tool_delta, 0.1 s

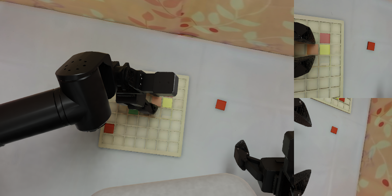R 272 902 71, 1 82 58, 100 -1 0, 92. L 23 995 182, 42 91 -5, -12 1 -99, 26. Camera 1013, 0 98 19, 100 0 0

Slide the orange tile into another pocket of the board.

L500501501500500500495
